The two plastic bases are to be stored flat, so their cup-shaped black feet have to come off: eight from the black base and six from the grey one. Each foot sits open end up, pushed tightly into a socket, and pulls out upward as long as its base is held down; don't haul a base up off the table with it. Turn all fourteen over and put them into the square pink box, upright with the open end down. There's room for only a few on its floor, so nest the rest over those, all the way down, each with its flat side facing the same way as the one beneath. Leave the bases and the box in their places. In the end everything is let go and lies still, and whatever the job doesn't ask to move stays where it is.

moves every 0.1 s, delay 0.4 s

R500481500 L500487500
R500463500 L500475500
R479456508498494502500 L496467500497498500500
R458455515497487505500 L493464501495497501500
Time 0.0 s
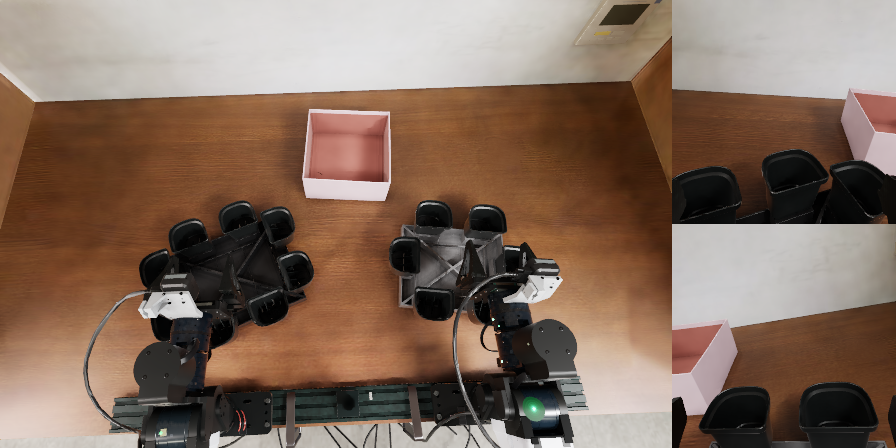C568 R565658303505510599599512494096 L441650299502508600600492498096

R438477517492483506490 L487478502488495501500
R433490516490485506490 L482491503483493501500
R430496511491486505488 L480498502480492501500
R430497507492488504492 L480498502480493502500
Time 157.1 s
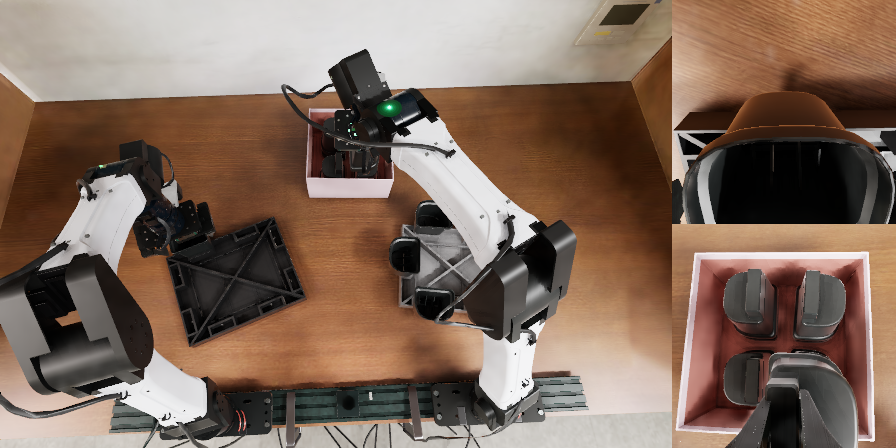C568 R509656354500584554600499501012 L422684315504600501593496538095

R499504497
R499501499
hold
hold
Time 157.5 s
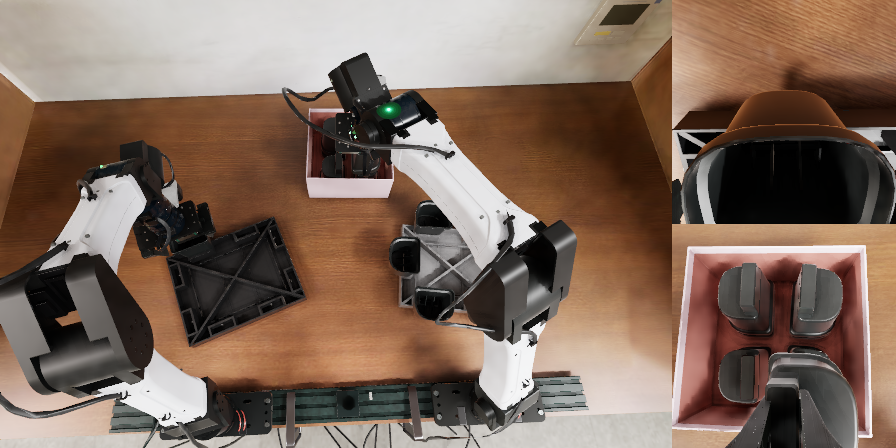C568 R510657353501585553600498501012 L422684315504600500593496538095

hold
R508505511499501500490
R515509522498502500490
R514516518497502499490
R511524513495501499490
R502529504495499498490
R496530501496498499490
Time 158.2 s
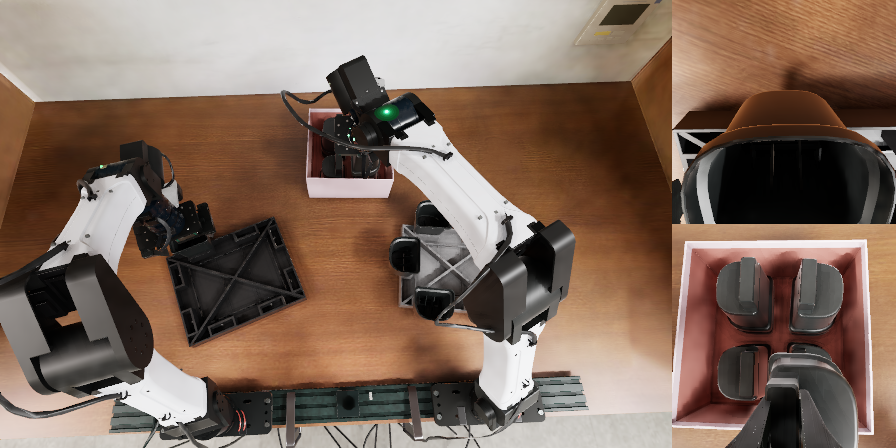C568 R510658353502585553600498500012 L422684315504600500593496538095

R496533500496498499490
R496532499496498498490
R496524500496497499490
R497519500496497499490
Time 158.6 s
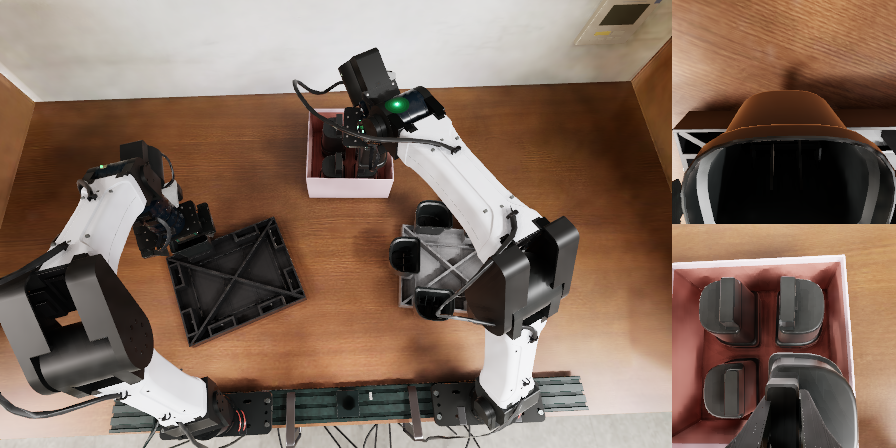C568 R514658356503584554600499496012 L422684315504600500593496538095

R498516500496498499490
R498517500496498499490
R497517500496498499490
R498517500496498499490
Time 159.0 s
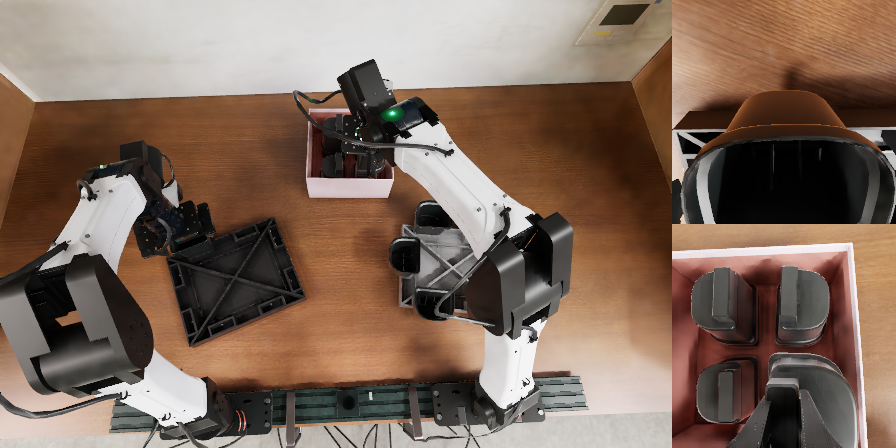C568 R513662356503584554600499497012 L422684315504600500593496538095

R498516500496498499490
R498515500497498499490
R499510500498498499490
R500505500
hold
R501504501
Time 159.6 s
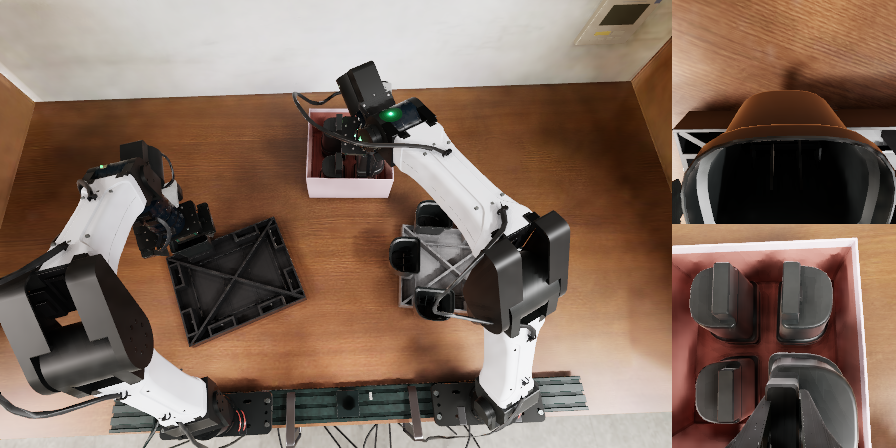C568 R513664356503585553600498497012 L422684315504600500593496538095

R501507501
R502509500
R503510500
R503510500
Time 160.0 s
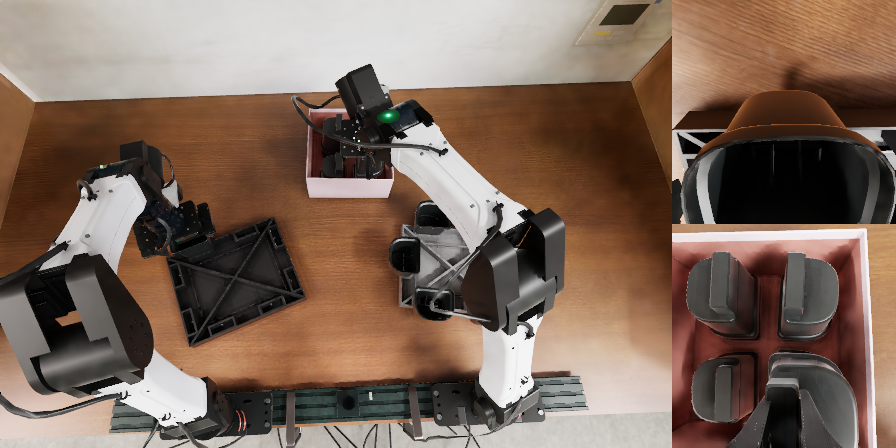C568 R513666356502586552600498499012 L422684315504600500593496538095

R502508500
R502509500499501499490
R501509500
R501510501
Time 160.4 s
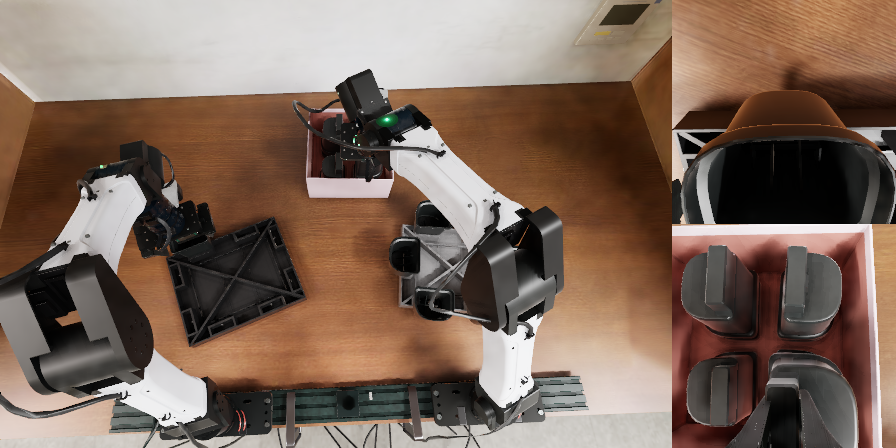C568 R513669356502586552600498500012 L422684315504600500593496538095

R502510501
R502510500
R502510500499501499490
R502510500
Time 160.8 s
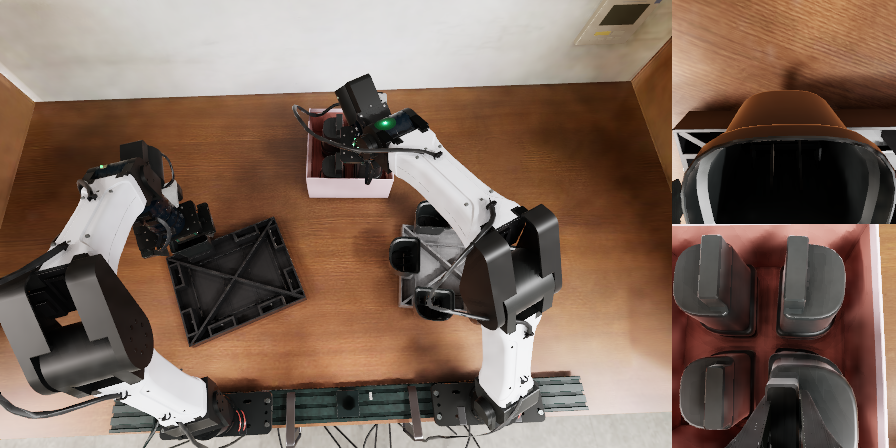C568 R513672356502586551600498500012 L422684315504600500593496538095

R502509500
R501509500
R501509500
R500510500
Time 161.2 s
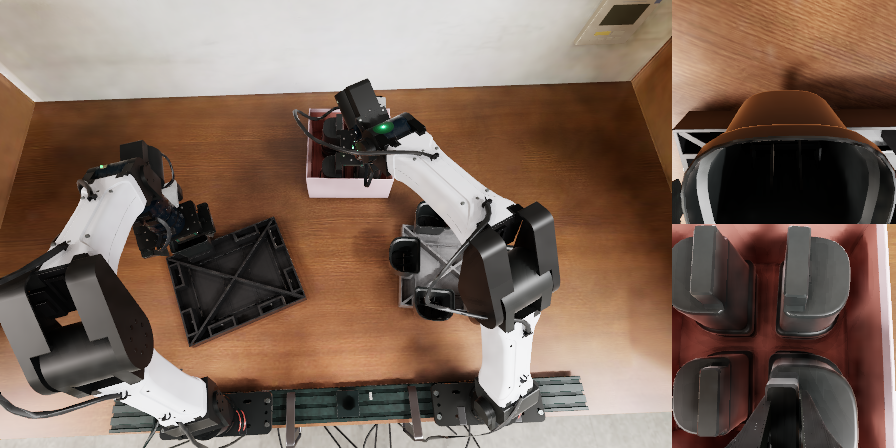C568 R513674356502586551600497500012 L422684315504600500593496538095

R500510500
R500507500
R500506500
R500505500501501501490
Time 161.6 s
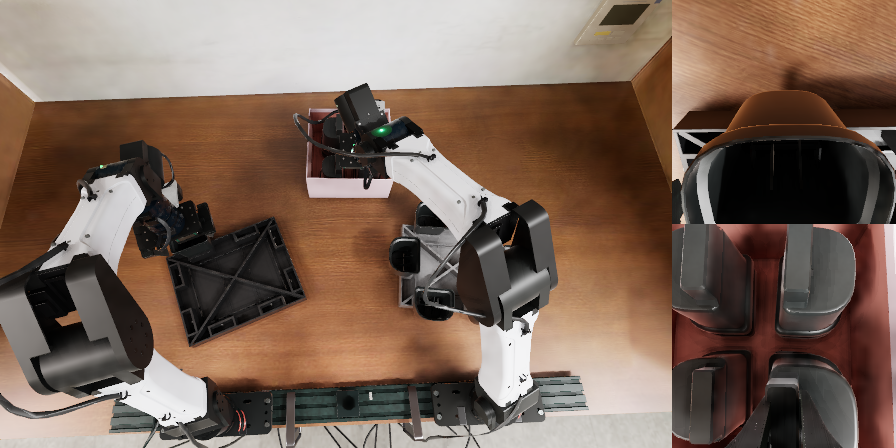C568 R512677356502586551600497500012 L422684315504600500593496538095

R500504500
R501502499
hold
hold
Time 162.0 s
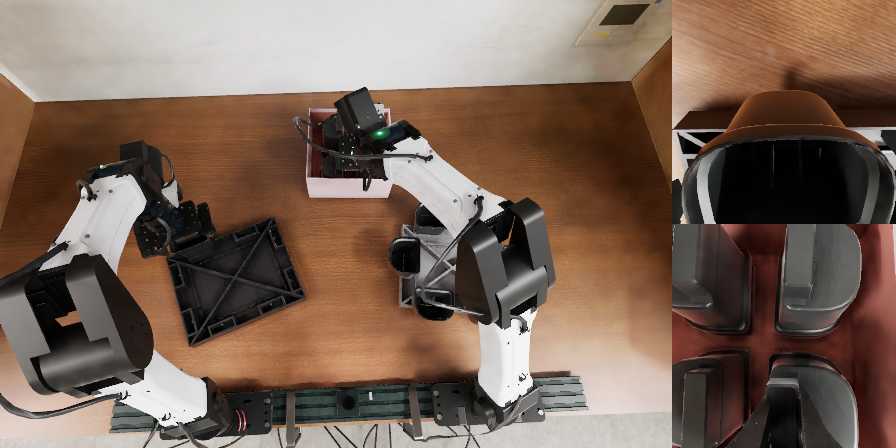C568 R512679356502586551600497500012 L422684315504600500593496538095

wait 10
R500499500501500500529
R500498500501500500529
R500498499500500499520
R500497500
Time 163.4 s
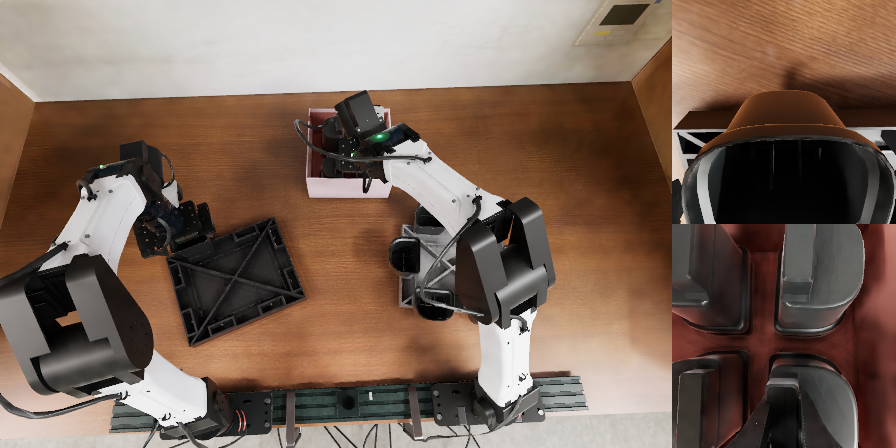C568 R512681356502586551600498499012 L422684315504600500593496538095

R500497500
R500497500
R498463504504500502500
R497429507508500503500
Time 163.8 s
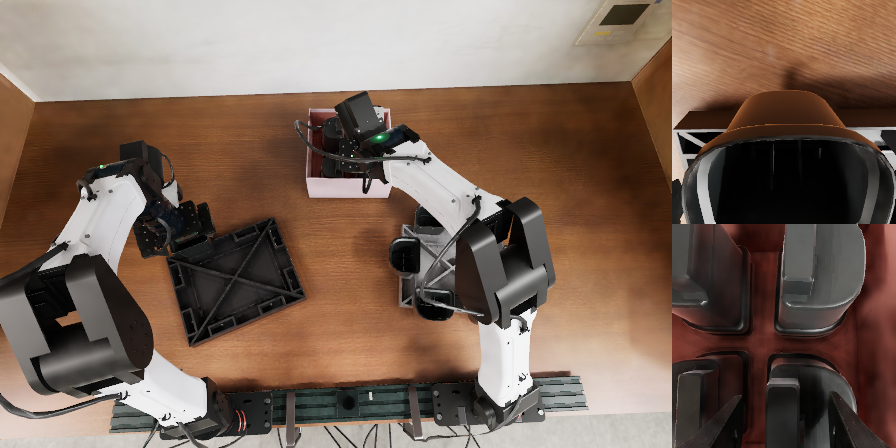C568 R512681356502586551600498499039 L422684315504600500593496538095

R483413500510493503500
R471409490512485503500
R459447466508471497494
R453486450503461492494
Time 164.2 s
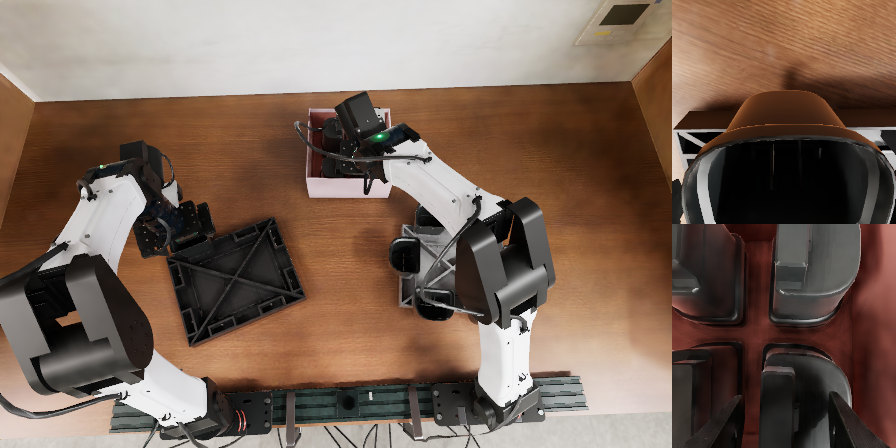C568 R513680355504588548600496499039 L422684315504600500593496538095

R452513439500455488491
R452523436500452487494
R451521438502452488491
R449515440504453490494
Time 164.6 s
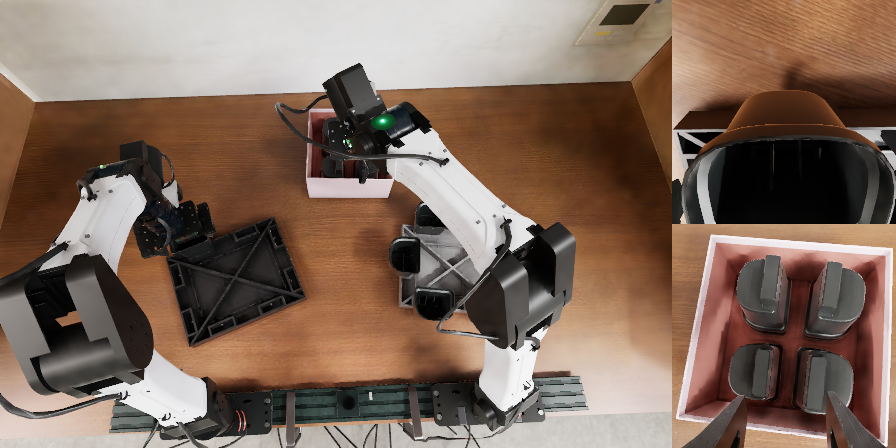C568 R505658350495583556599496514036 L422684315504600500593496538095

R446525444503455491492
R446538446501457490494
R445540448500461491492
R443543450501463492495
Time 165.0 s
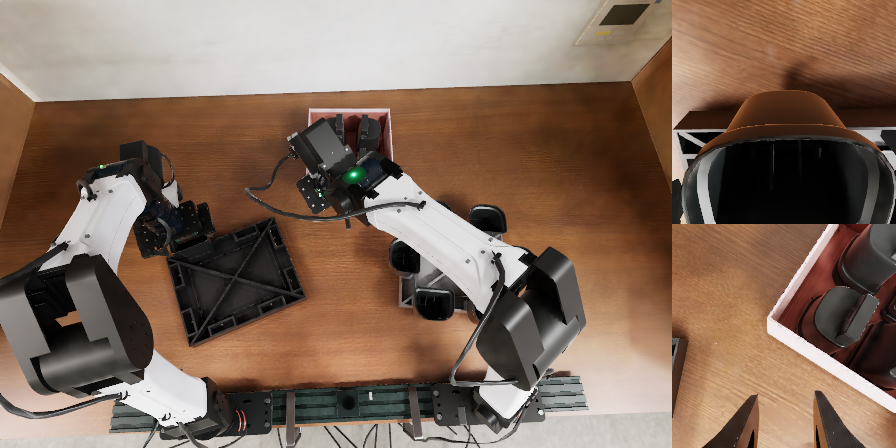C568 R492666330482585550581484556024 L422684315504600500593496538095

R448552450500466492500
R453556449500468493500
R472564463499477494500
R487570476498485494500
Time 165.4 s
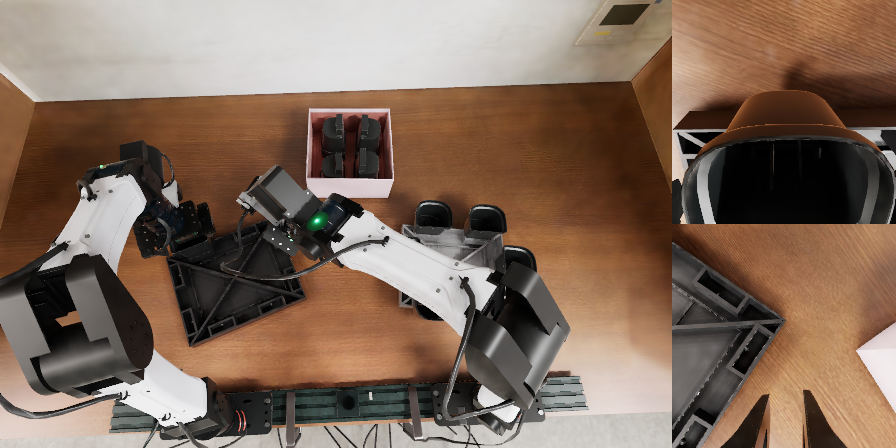C568 R475672315468584543550476583014 L422684315504600500593496538095

R500565487497491494500 L500500500500500500494
R504556492497494495500 L500500500500500500494
R507541492496496495500 L500500500500500500488
R509533491495496495500 L500500500500500500488
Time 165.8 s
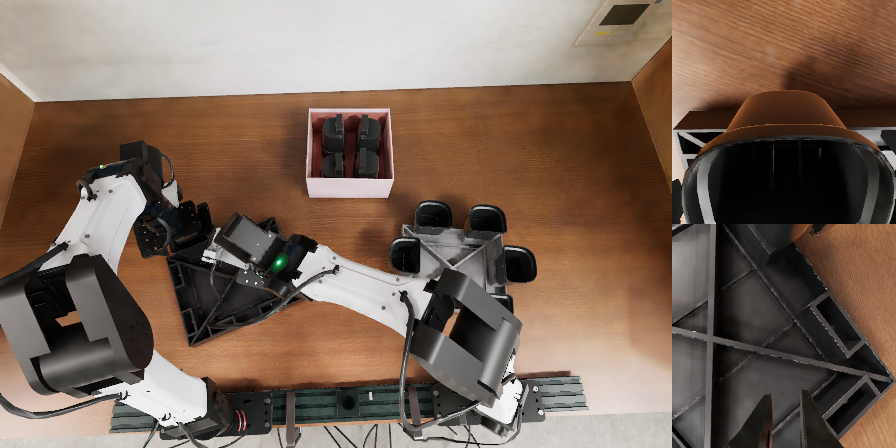C568 R460686304460584536525472593013 L422684315504600500593496538095

R513533489494497493500 L500500500500500500488
R517537488493497492500 L500500500500500500488
R533560480489497485500 L499500500500500500488
R547580472485498479500 L499500500499500500488
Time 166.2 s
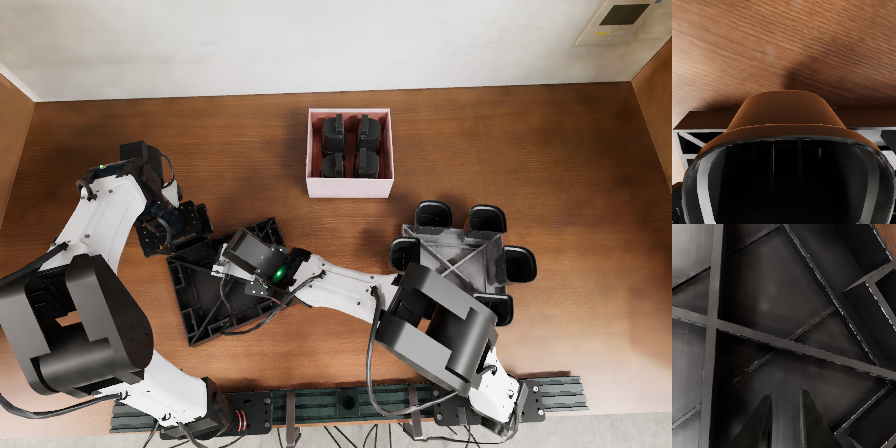C568 R460698303461586534521472594013 L422684315504600501593496538083

R543574473486497481500 L499500500499500500494
R541572474487497481500 L500500500500500500494
R541572474487497482500 L500500500500500500494
R541572474487497482500 L500500500500500500504
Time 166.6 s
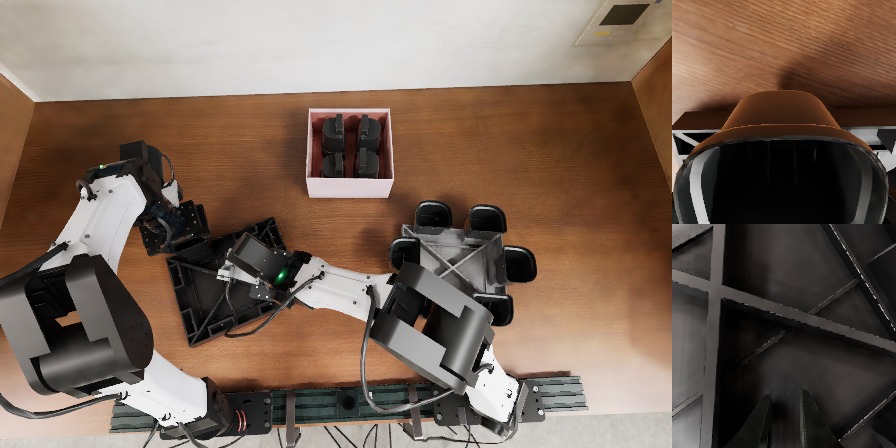C568 R463702301464588532520473594013 L422684315505600501593495538076

R541572474487497482500
R540570475487497482500
R540570475487497482500
R540571474487497482500
R540571474487497482500
R540571474487497482500 L498485508504500502500
R540571474487497482500 L496471516509500503500
R540571474487497482500 L495462516510500503500
R540571474487497482500 L494454516510500503500
R540571474487497482500 L495446515511500503500
R541571474487497482500 L496443514511500503500
R541571474487497482500 L499454503502500501500
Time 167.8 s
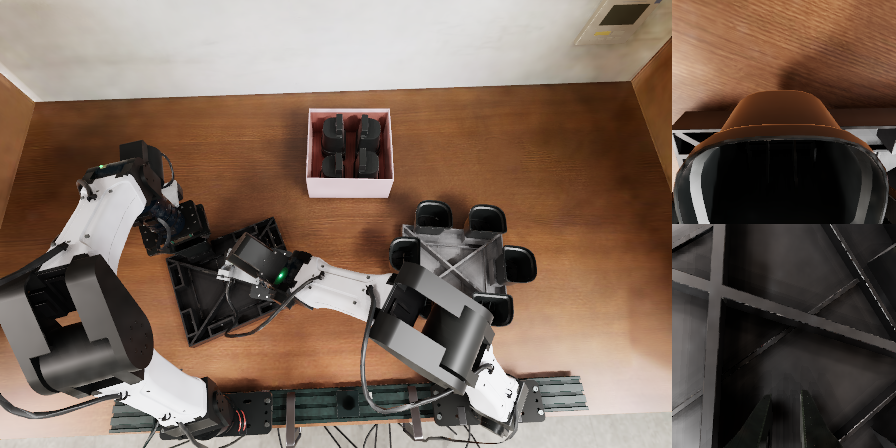C568 R463702301464588532520473594013 L422683315505600501593495538076

R540570474487497482500 L501465497494500499500
R506518493497497497500 L503460503497498497500
R472465513506497513500 L504456511501496496500
R479448509505497510500 L519456512506490489500
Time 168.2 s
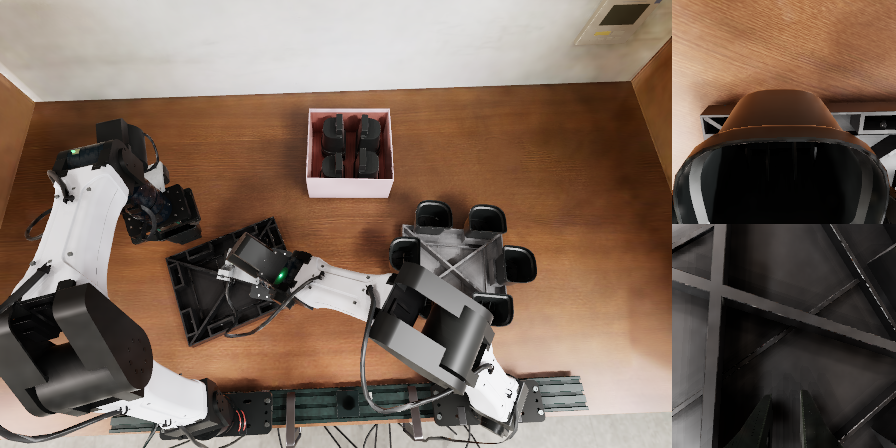C568 R463702301464588532520473594013 L421668317503600507593495537076

R485431507503497508500 L533458512509484482500
R507423513499510516500 L545469507507480474500
R520423523498523527500 L553475503505478470500
R538431523492532535508 L556478501502477467500
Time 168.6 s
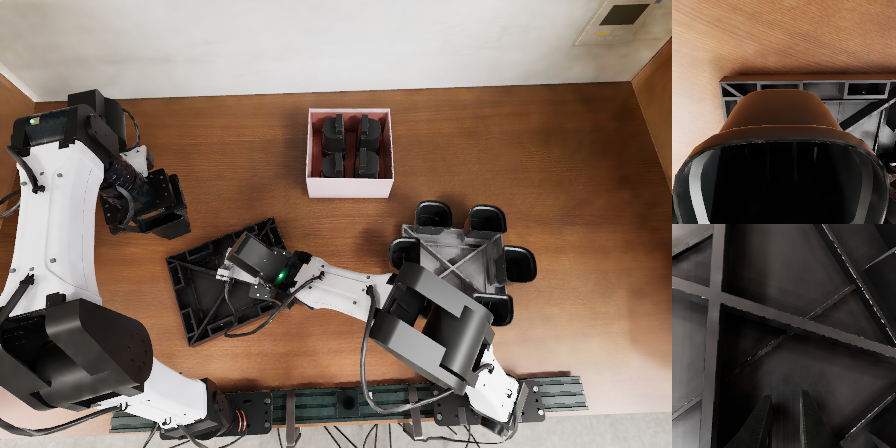C568 R461701302463587533520473594013 L422652315504600504592494538076

R550444520487536538508 L558479500500477466500
R553452512484535541509 L559480500497478464500
R553452507482533544506 L560480500495479463500
R554456505481530546508 L560476503493481463500
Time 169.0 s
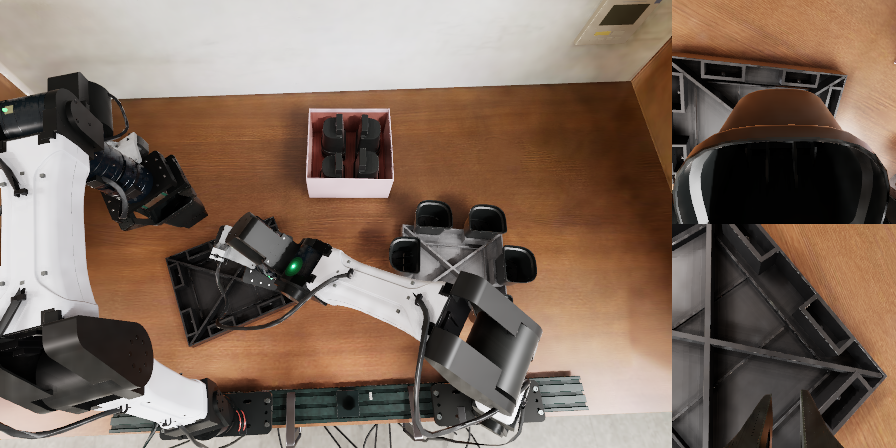C568 R463679306452577541536475590014 L432643317524596513581473553076

R554460506481528548506 L561472503492482462500
R554467506480524549508 L562470504489484462500
R553472505480520550506 L563468502486486461500
R554474505480515552509 L564467500483490462500
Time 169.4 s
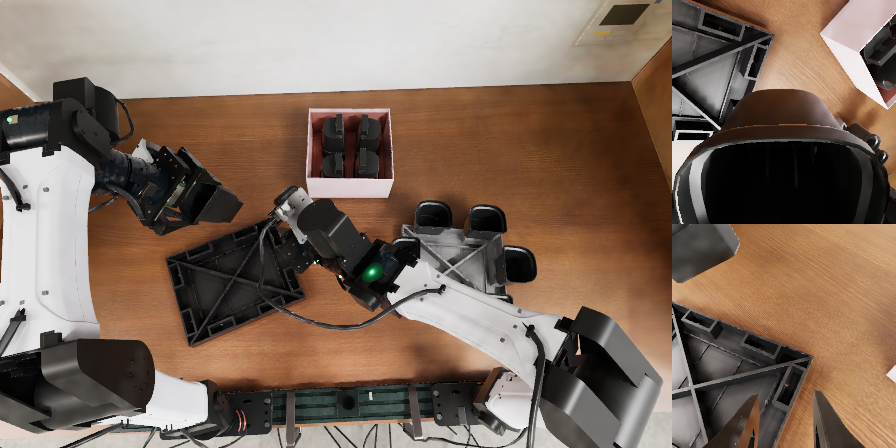C568 R477661311440556557572506569027 L448638316549585519557453568076

R555474505481511553506 L564467497481493463500
R558474503483505554508 L564468494478497465500
R558474501485501554506 L563469491475499466500
R557477492487494551506 L561470487473503468500
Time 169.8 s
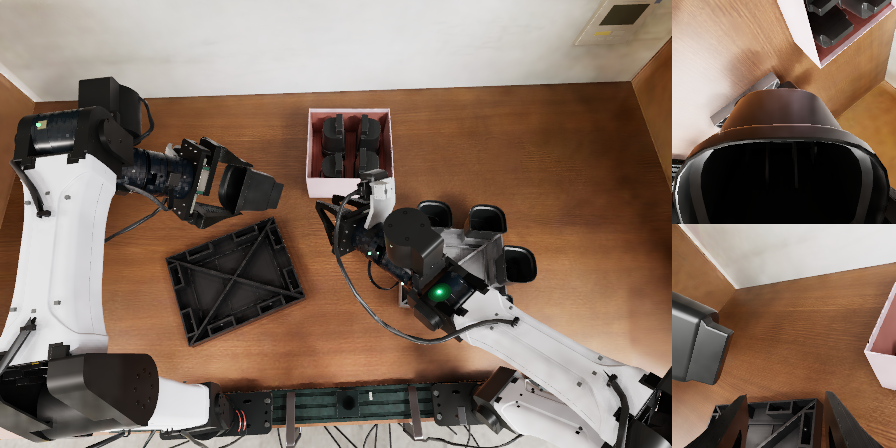C568 R492644315436527572572553545037 L466631319571567522529444577076

R554478486488489548500 L557472482470505470500
R527483479488485541500 L548475480472507475500
R499486476488482534500 L539479479474507480500
R478496484489486521500 L528488485480505487500
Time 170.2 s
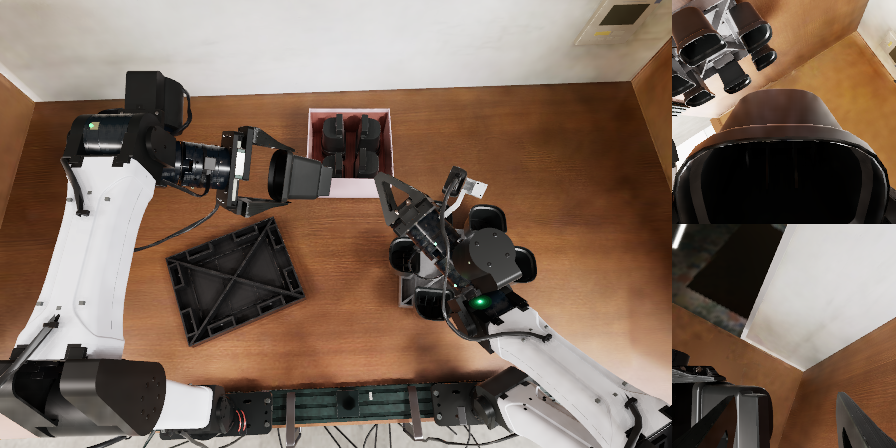C568 R512627319440491580534587535048 L485623319587546516512449586076

R469502495490491510500 L521496490484503492500
R480504501494497504500 L512498492488502495500
R492502506497501502500 L507497492491502496500
R499498506 L504496493494502496500
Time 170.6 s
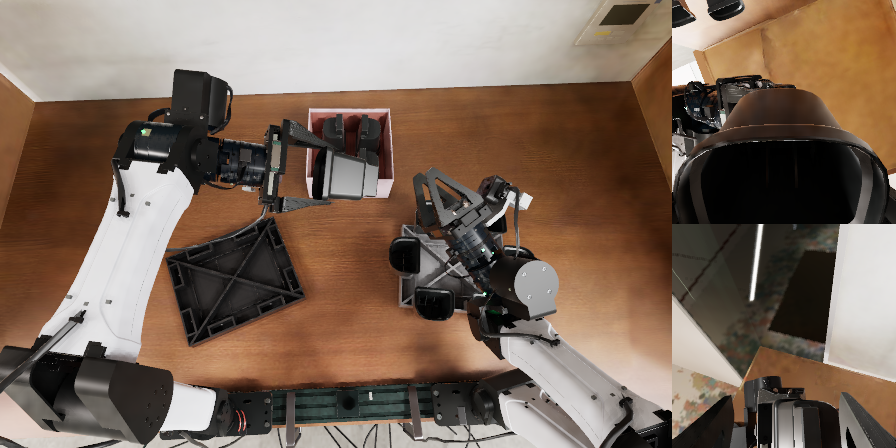C568 R522616313441470575491595531050 L500617315596529503508464593076

R499496505 L504496493496502496500
R499496504 L504495493497502496500
R498496503 L504495493497502496500
R498495502 L503495494497502497500
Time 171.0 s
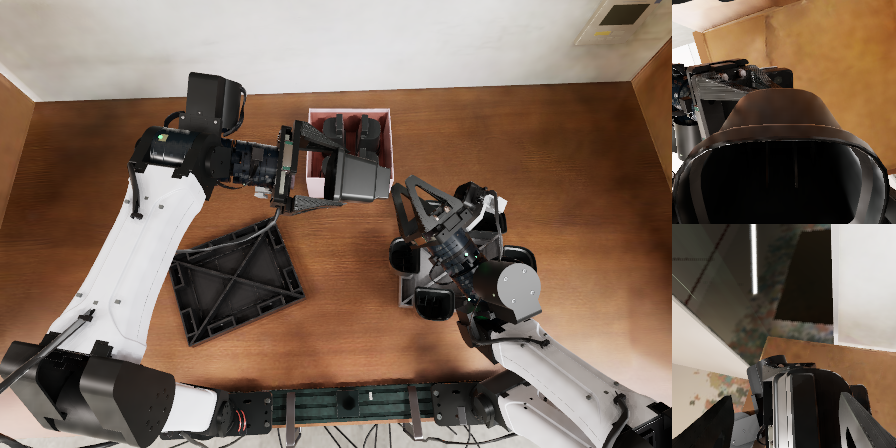C568 R516617311439472574484596523050 L503617315596527501507472596076

R499494501 L502497496498502498500
R499496501 L501499498
hold
hold
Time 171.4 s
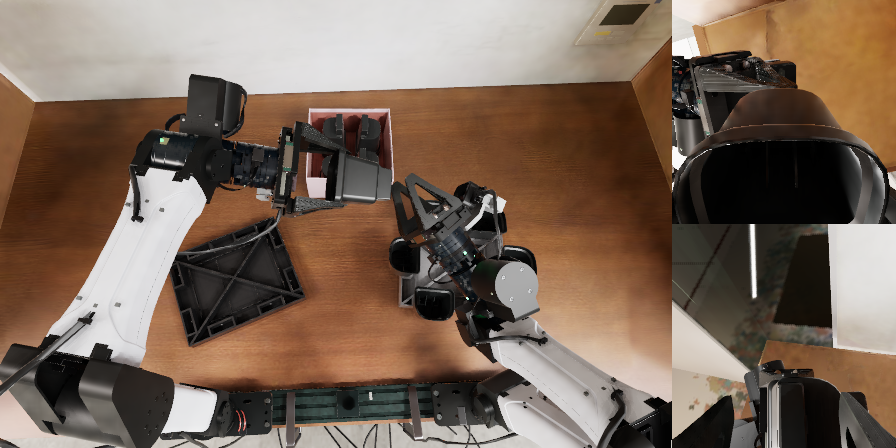C568 R516617312440472574483596523050 L504617314597525500507474596076

hold
hold
hold
hold
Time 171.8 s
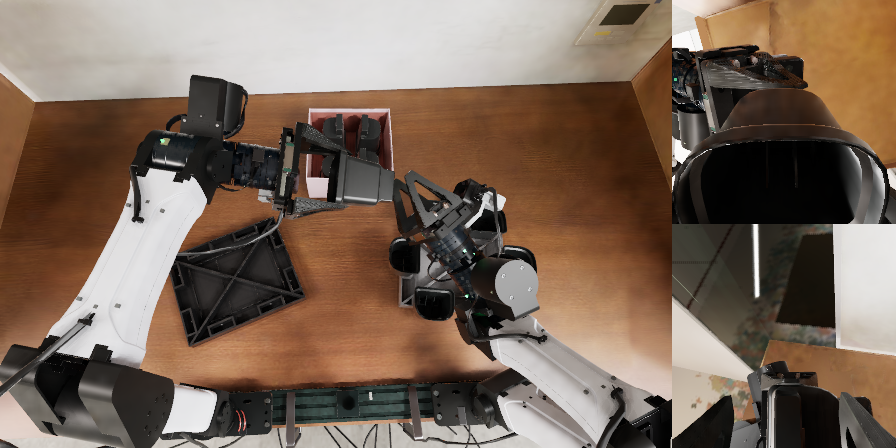C568 R515616312440471574483596524050 L504616313597523498508475597076

R491499499
R482497499 L500500502
R483497500500501499483 L500500502
R489499502499502499482 L501500502
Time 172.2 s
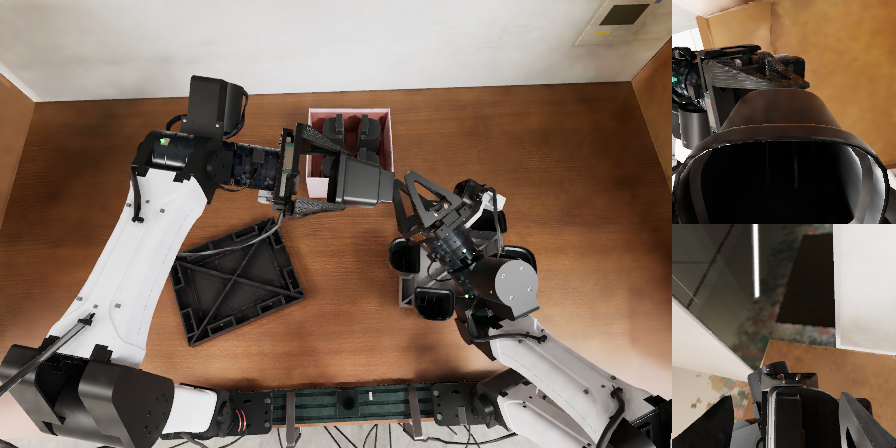C568 R515616312440471574483596524050 L504616313597523498508476597076

R497502504499503499491 L501500502
R499503503 L500500502
R499503502 L500500502
R500502501 L500501502
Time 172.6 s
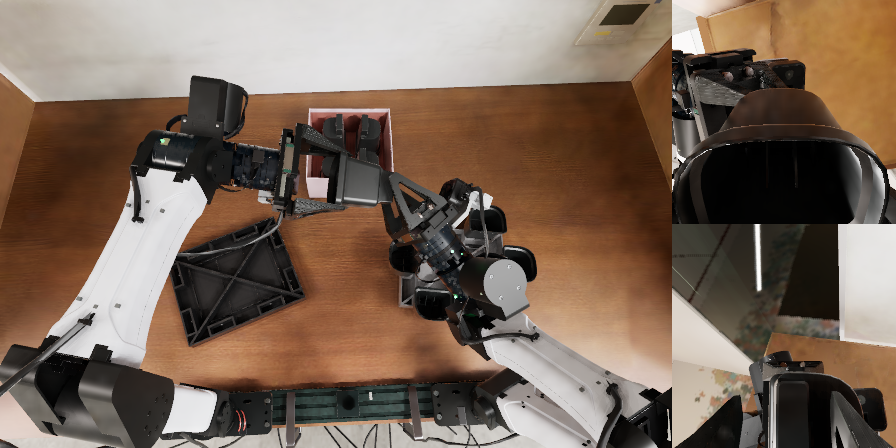C568 R510614311438470572482595524037 L504616313597523498508475597076

R500502501 L500502502
R500502501 L500502501
R500502501
hold
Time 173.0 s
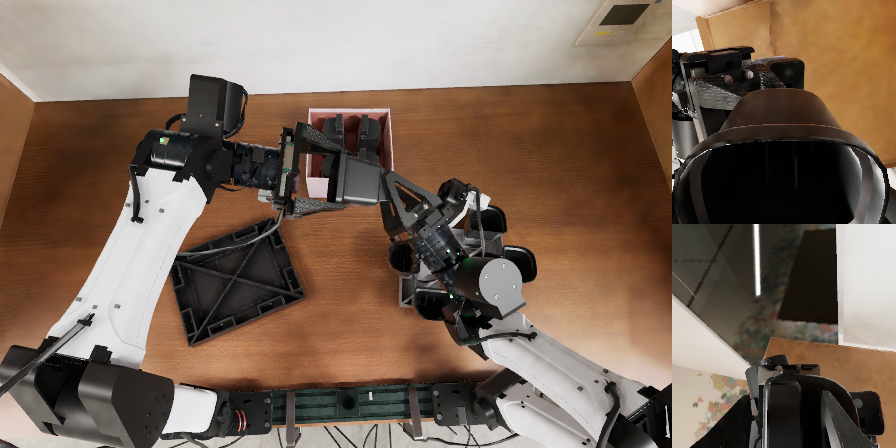C568 R509615312439470574482595524032 L504616313597523498508475596076

hold
hold
hold
hold
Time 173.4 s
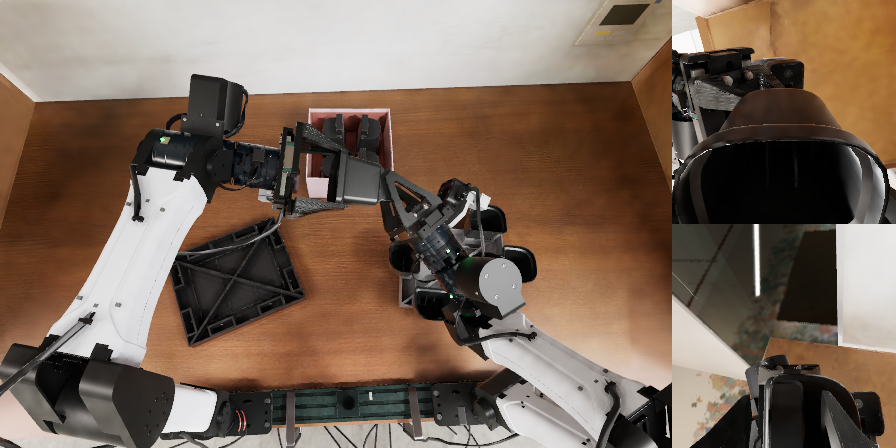C568 R509615312440470574483596524032 L504616313597523498508475597076

R500500500500500500468
R500500500500500500468
R500499500500500500488
R500500500500500500489
R500499500500500500489
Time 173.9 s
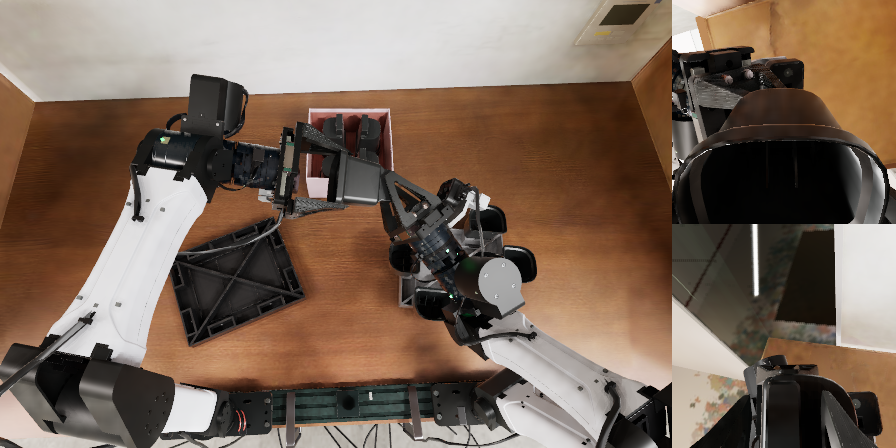C568 R509615312440471574483596524023 L504616313597523498508475597076

L500501500500500500514
L500501500500500500514
L500501500500500500509
R500498499
